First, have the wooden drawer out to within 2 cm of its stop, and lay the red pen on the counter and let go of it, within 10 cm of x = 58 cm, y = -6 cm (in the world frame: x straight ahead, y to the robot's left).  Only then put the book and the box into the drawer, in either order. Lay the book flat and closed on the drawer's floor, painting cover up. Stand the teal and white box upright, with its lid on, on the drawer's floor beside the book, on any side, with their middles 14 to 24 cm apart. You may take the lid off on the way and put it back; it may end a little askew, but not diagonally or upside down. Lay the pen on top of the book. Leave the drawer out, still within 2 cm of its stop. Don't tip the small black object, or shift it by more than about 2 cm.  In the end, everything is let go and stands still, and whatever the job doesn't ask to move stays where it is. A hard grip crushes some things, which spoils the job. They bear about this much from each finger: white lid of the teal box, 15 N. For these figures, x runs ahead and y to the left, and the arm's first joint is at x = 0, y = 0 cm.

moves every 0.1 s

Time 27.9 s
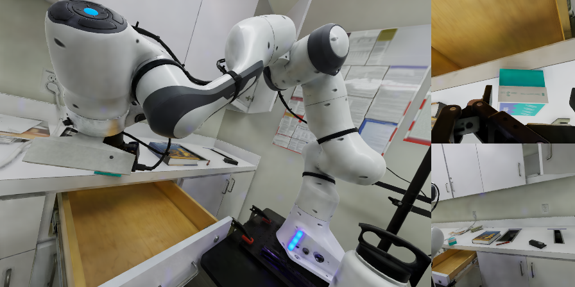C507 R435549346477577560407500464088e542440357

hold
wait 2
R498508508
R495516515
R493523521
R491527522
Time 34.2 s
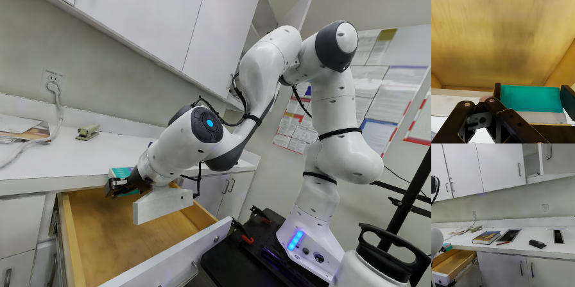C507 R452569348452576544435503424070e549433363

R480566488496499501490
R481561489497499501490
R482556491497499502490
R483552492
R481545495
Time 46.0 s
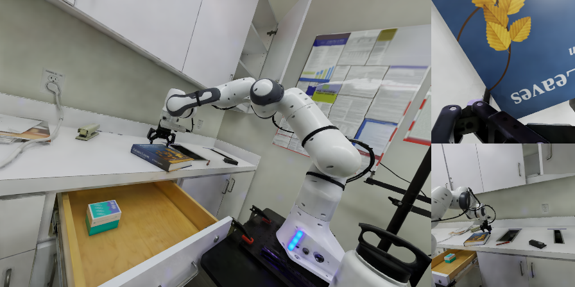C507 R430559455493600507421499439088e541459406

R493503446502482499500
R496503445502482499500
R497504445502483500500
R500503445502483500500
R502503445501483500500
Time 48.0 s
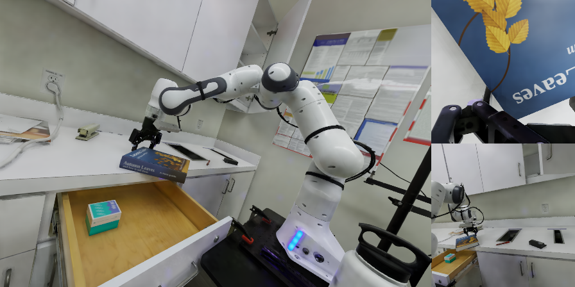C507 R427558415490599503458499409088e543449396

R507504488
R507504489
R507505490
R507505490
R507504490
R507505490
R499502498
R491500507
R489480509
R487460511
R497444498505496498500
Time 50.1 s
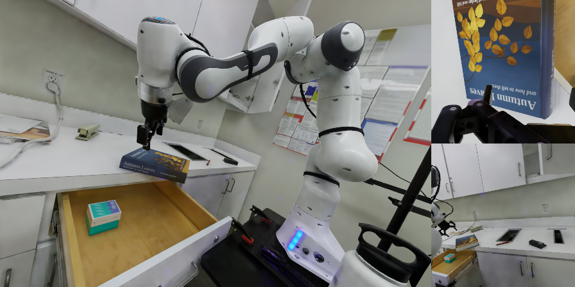C507 R453533375497583555501555417088e559427367

R534524469539490500500
R519538482540493502500
R507549489540495504500
R497553495535497505500
R490553497531498505500
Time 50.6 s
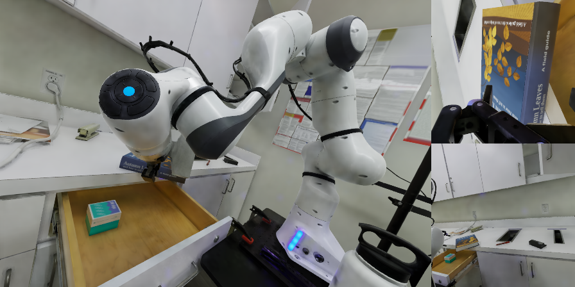C507 R464545369492547588507588454088e549434356

R486537498520499505500
R484521497511499504500
R484508497505499504500
R486499497502499504500
R488498497501498503500
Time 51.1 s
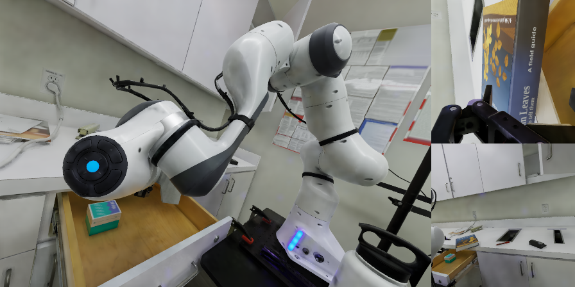C507 R462552369492535593505593465088e540444352

R491500496501498502500
R494502497501498502500
R496504497
R498504498
R499504499
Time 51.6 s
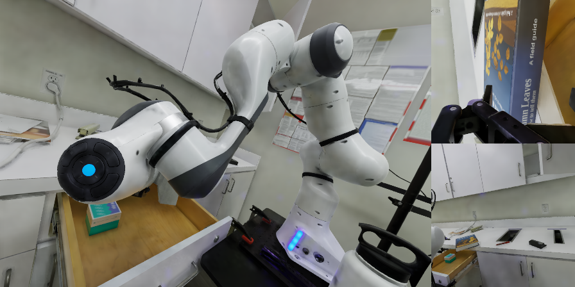C507 R460552368489534593504594466088e540445351

R499503500
hold
hold
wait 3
R499503513
R498505526
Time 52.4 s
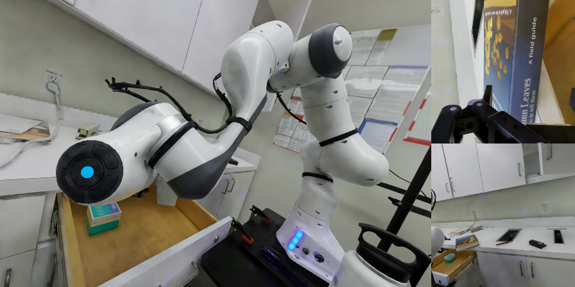C507 R460552369489533594503594467088e539445351

R497508540
R498511548499498499500
R501510538
R502509534498498499500
R502507531498498499500
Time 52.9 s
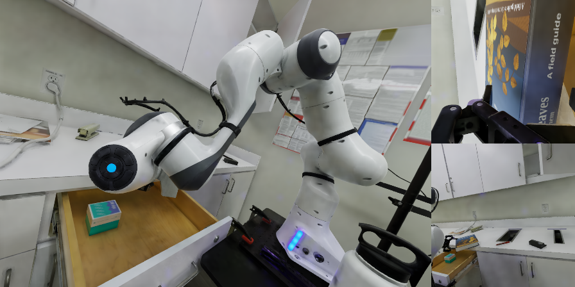C507 R458555383490532594504595468088e538445355

R502505528498498500500
R502504527
R503503522
R504502517
R505501510
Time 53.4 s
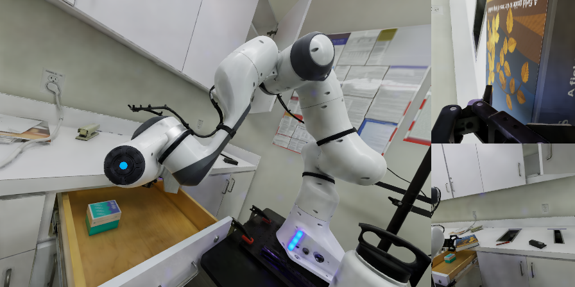C507 R456557392489532594504595468088e538445359

R505500505
R505495502
R505490501
R505484501497499500460
R506479501497499499460
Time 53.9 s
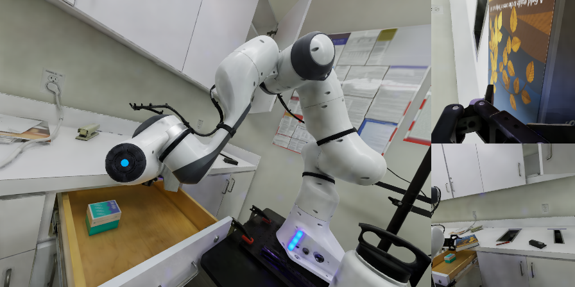C507 R456556393489532594503595468085e538445359

R507477501498499499460
R508469505499500499460
R508462507500500499460
R507456509500501499460
R506461509500501499460
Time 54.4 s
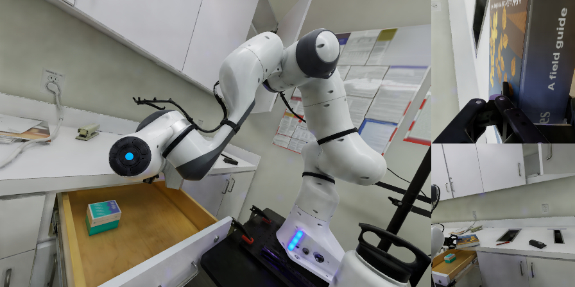C507 R456554391487534593503594466053e540443359

R507468508500501498460
R509476507500501498460
R510482506500501498460
R510483506499501498460
R510483506499501498460
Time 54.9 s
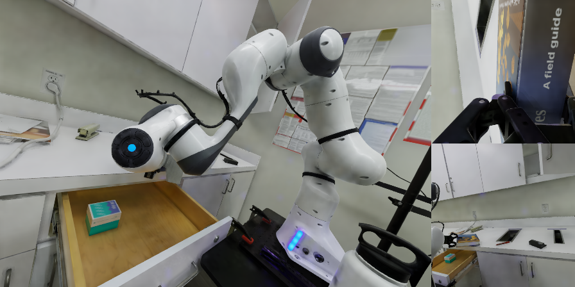C507 R455550392486534593503594466048e542440359

R510484506
R509487504
R507493502500501499460
R504499500500501499460
R501502499500500500460
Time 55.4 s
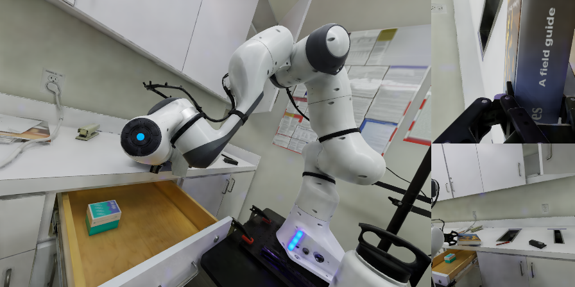C507 R458546393488535593505594466044e546437360

R499502498500500500460
R498502498
R499489495498501500490
R499477492496501500490
R500462486494503500490
R498450481493504500490
R498448469494510501490
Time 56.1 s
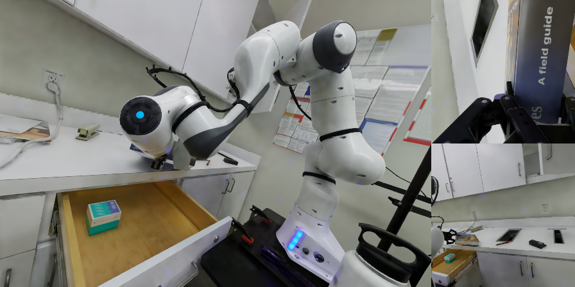C507 R461542389494543590504590457044e549434360

R497449460496515502490
R496457455499520503490
R495466452502523502490
R494473452504525501490
R493480452504526502490
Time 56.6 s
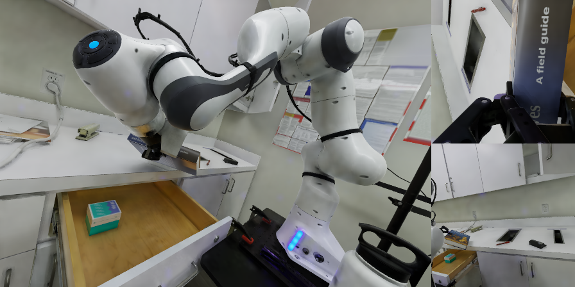C507 R465533372516552584492585449044e547436356

R492484453504527502490
R493485453504528502490
R494484453505529501490
R495484453505529501490
R496484454505528501490
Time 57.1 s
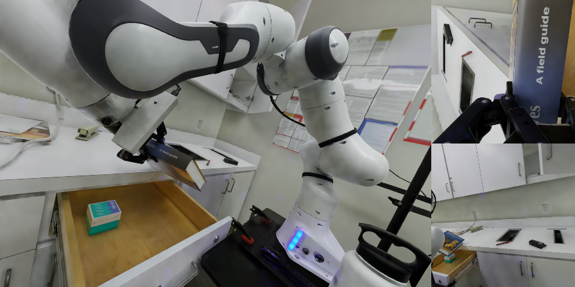C507 R466533353541556572476583449044e537449349

R497485456505528501490
R497486471506520500490
R496487485507514500490
R497487497509508500490
R499486503509506500490
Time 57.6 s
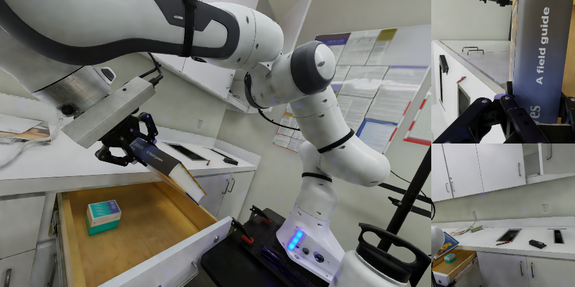C507 R465534343552558563468581452044e531461344

R501484505509505500490
R503483505509504500490
R503483504508503500490
R502485503507502500490
R500487503505502500490
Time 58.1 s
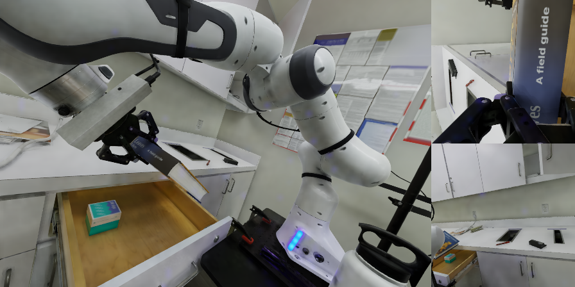C507 R466531343555554564466584458044e530464342

R499491505503501500490
R498496505
R498500505
R499501504
R500502502
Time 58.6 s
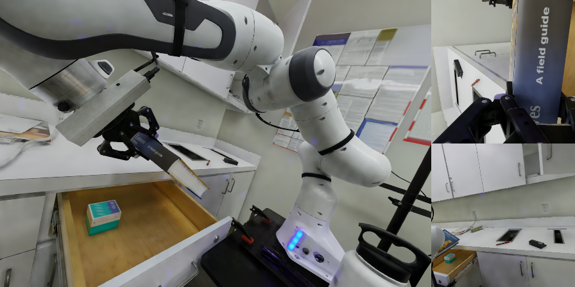C507 R465529344555553565465585461044e530465341

hold
hold
hold
hold
hold
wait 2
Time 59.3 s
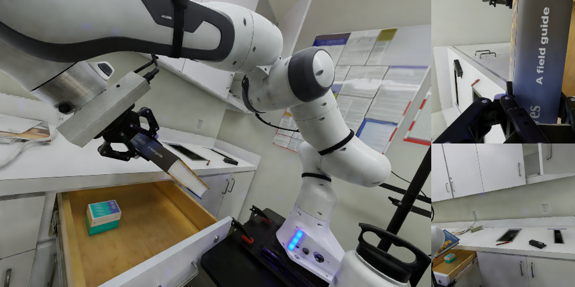C507 R465530344555552565466585460044e530465342

hold
hold
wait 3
R500512502
R499525502500501499490
R498540502500501498490
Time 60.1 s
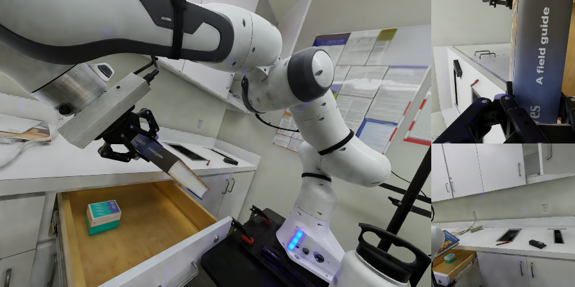C507 R466531344556552565467585460044e529466342

R496554502500502498490
R495562501500502498490
R494564500500503499490
R493560500501503499490
R494556499
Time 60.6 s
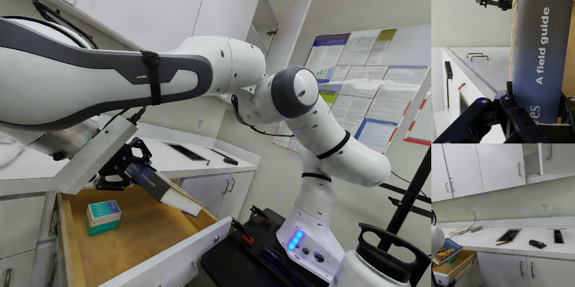C507 R466551346559549564471587460044e526477341

R495551500502500500490
R496547500503498500490
R498543502504496500490
R499540503505494500490
R503536507505495500490
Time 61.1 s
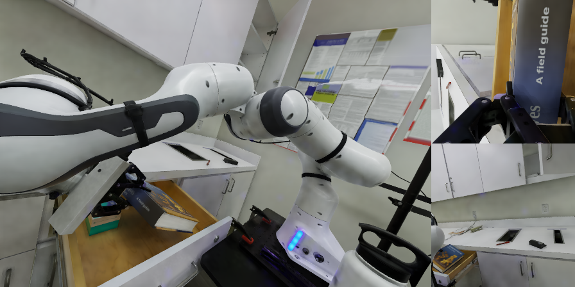C507 R466567348558547567474588461044e524487341

R507532512505496499490
R513526517505498499490
R517521521505499499490
R519518523505500499490
R521515524505501500490
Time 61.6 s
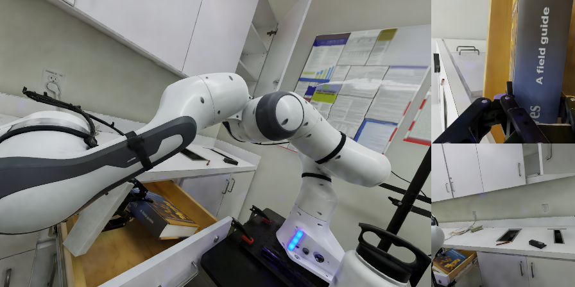C507 R469577353557543570478590462044e524489342

R519511520505502500490
R516508514505502500490
R512507508504502501490
R509508503504501501490
R508507501503501501490
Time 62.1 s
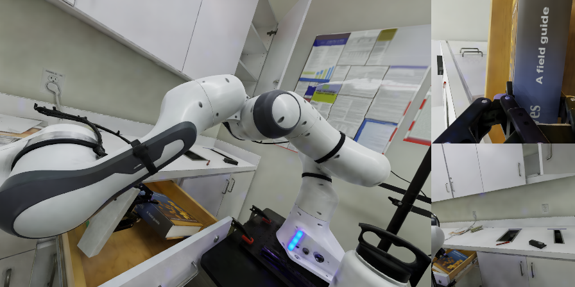C507 R471579357559541570479591465044e523488344

R507507501503501501490
R511510505501501504515
R514513510499501507515
R517517513495501510540
R518522515492502512538
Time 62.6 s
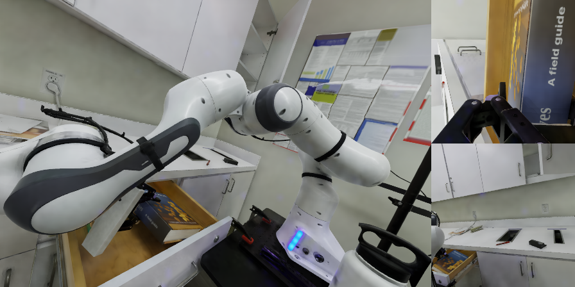C507 R472580359556543571475590464064e523483346

R518528512489503513529
R518532508487503513519
R518537502486503513510
R517539498485503513500
R517531496489504510500
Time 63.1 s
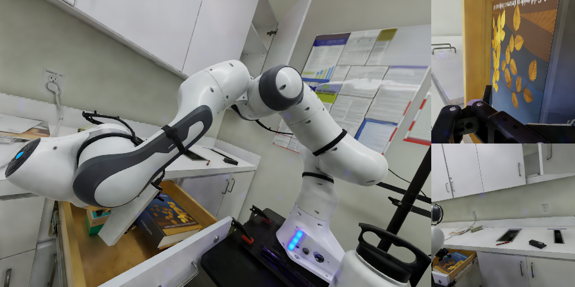C507 R473586363550557565466582454088e525471353

R517524495492504507500
R515518495495504505500
R512517493496504504500
R510517492496505504500
R509517492496505504500
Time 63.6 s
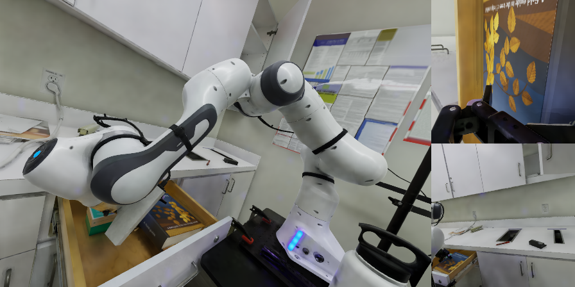C507 R475589363548561563464579451088e525468355

R508515493496505504500
R507511494497504503500
R504506495497503502500
R501501496
R500498496
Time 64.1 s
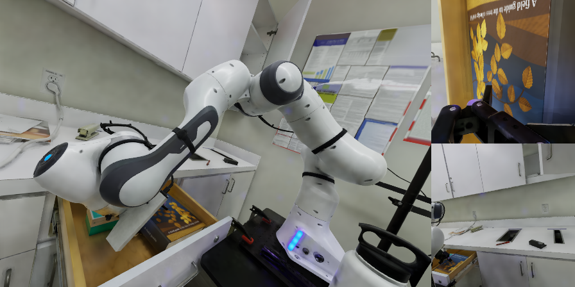C507 R477592362548564560459576450088e526467357

R500498497
R499498497
R499499497
R499500498
hold
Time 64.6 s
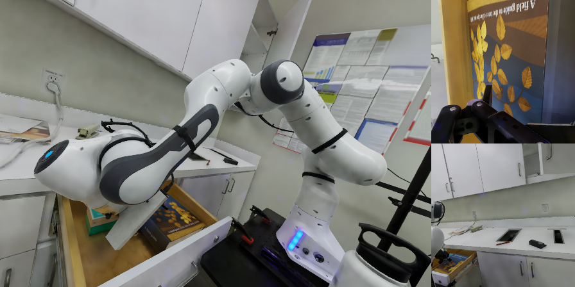C507 R477592362548565559459576450088e526467357

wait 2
R495501494499499501500
R491501488497499503500
R486501482494500505500
R482500479492500506500
R482482482490500508500
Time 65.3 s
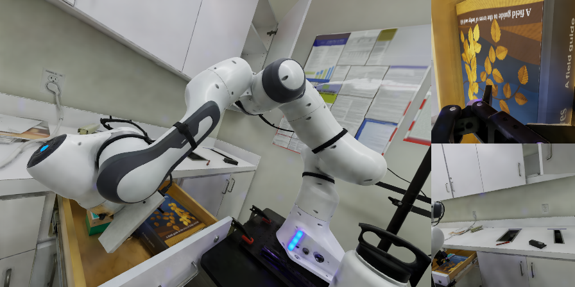C507 R474592356545570555456571445088e527464357

R483465486488500510500
R489443495486503512500
R495432502484505514500
R503424512483509515500
R508419518484512515500
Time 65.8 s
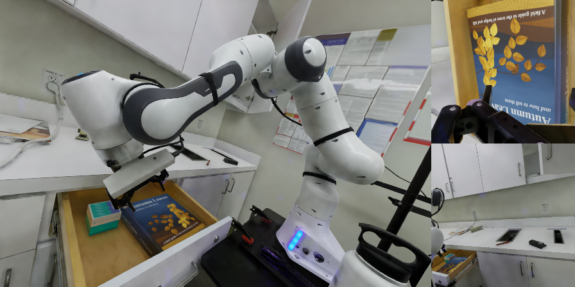C507 R470567353537584540442555440088e539445363

R512420527484515516500
R514422533485516517500
R518438550487517517500
R522451565489517516500
R525475579492516514492
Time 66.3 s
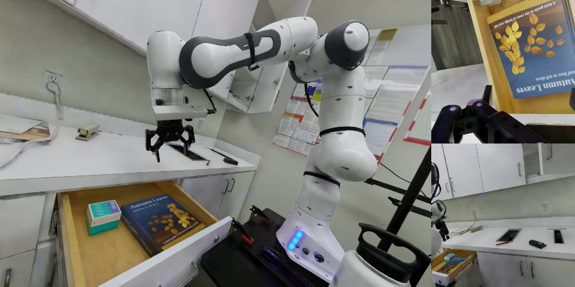C507 R476538369528594519420533450087e565424369

R525493587494515512492
R524505590495514511490
R522510590496514510500
R520511589497514510494
R518509589497513510500
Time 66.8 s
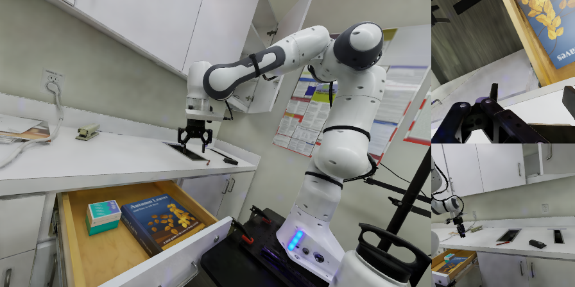C507 R488537403520597510408523468074e579418372

R517508589497513510493
R516507590498513510500
R516507591498513510493
R515507592498513510500
R515508593498513509494
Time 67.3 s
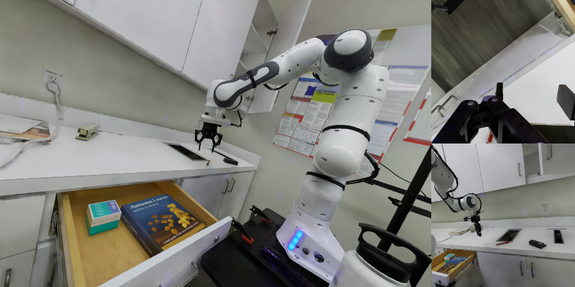C507 R499537436512599504402512487065e583418378

R514509596498513509500
R510511597498513508493
R508512598498512508500
R503514588499510507495
R500514577499508506500
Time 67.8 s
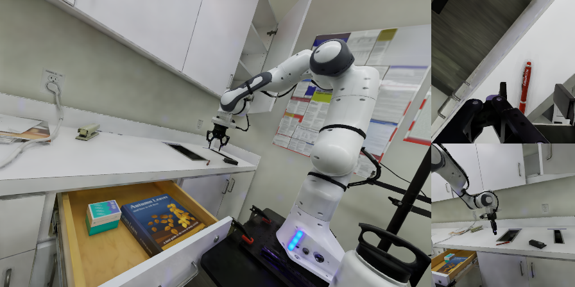C507 R509537466502600500400502505057e583420386

R494514554500504504500
R489513536
R486512523
R487511518
R488510516
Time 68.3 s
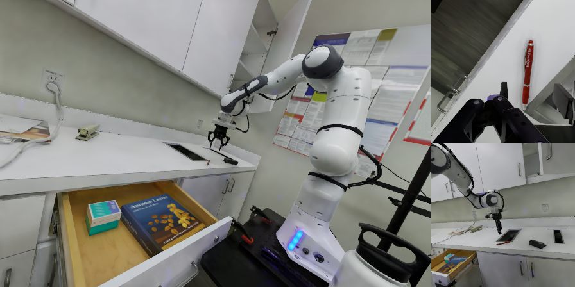C507 R510537473500600499400500509056e581421391

R488510516
R490511514
R493510510
R497508506
R500504503
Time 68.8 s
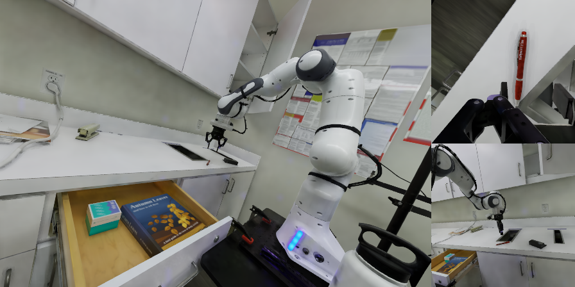C507 R507540477500600500400500507056e578424394

hold
R503497499
R503496498
R503497498
R502497497
R502497497
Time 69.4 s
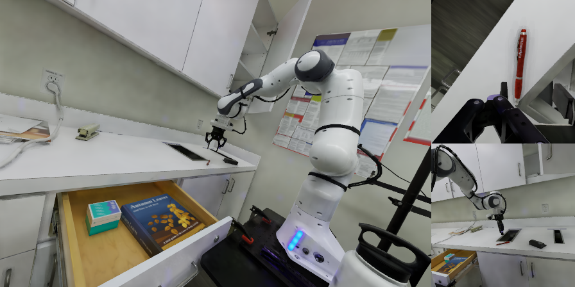C507 R507541478499600500400499507056e577424395

R502497497
R502498496
R503500496
R503501496
R503501497
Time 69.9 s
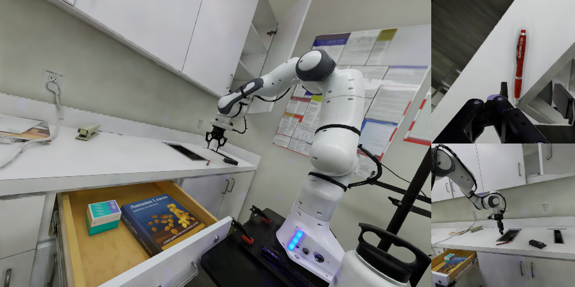C507 R507540478499600500400499507056e578424394

R502501498
hold
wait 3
R500513500
R500526500500501499500
R500542501500502500500
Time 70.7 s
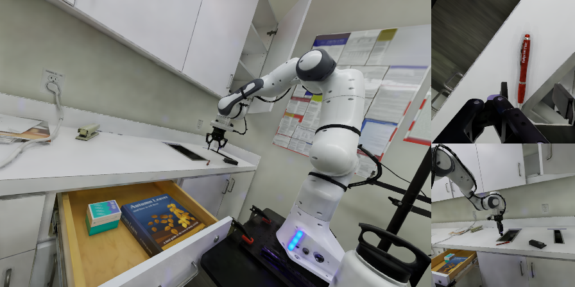C507 R508541476500600499400500507056e578424394

R497555503
R496555505
R495549506
R494538507501503500500
R494529507502503501500
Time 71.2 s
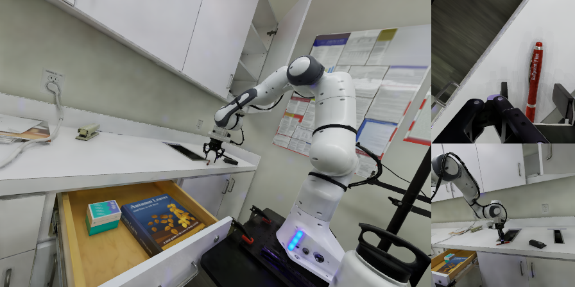C507 R509559475501600498400501508056e573428400

R494518507502503501489
R494512507502502501489
R495508506502502500482
R495506506502502500491
R495506506502502500460
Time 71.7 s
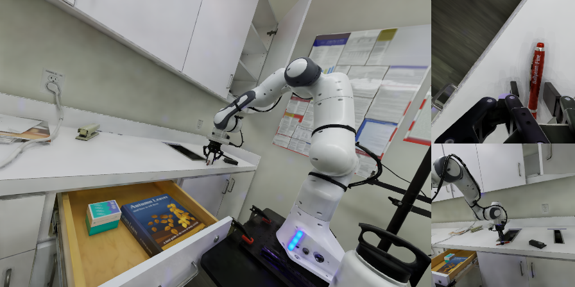C507 R508561475500600499400500508034e572429401

R495506506502502500464
R496506505501502500467
R497505504501501500477
R497503503501500500487
R498503503500500499487
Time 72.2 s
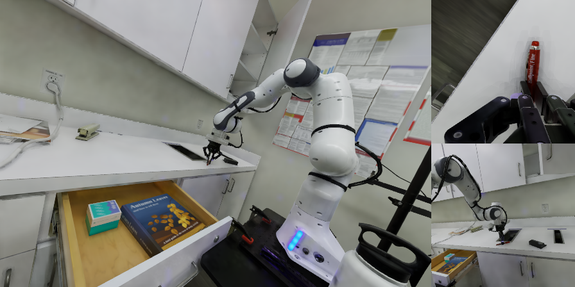C507 R508562476499600500401499510013e572430402

R499503502500500499487
R499503501
R500503500
R501503500
R502503499
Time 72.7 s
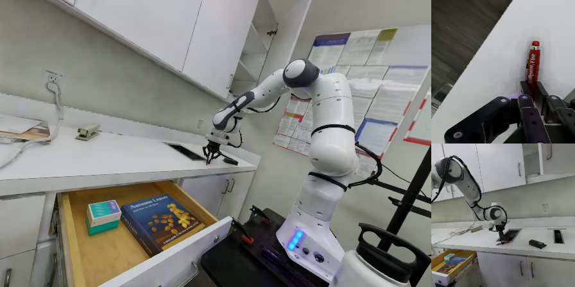C507 R507562477499600500401499510013e572430401

R502489498
R502474497
R498463476500497499490
R495452455499494499490
R492458428499491499490
R493467408499489499490
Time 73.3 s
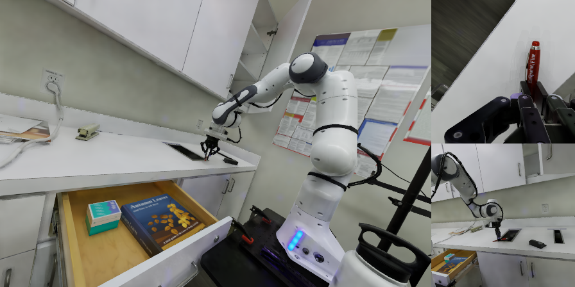C507 R501554468498600500400498504013e573426396

R496479397499488498490
R499486395500488498490
R500488398501488499490
R499489403502488500490
R498489406502488501490
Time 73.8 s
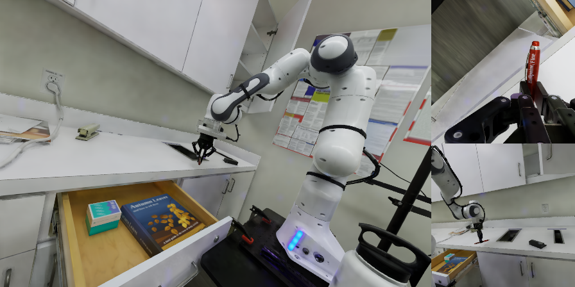C507 R494552434501600498400500490013e577420383

R497489408502488501490
R496489409502488501490
R495490409502488501490
R495495411501489501490
R494500413501489502490
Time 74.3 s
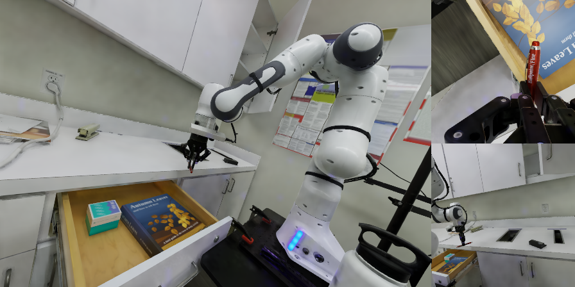C507 R487552394501600499404501472013e579418372

R494517424501491502490
R494532434501493501490
R495551453501496501490
R494565467
R494571477
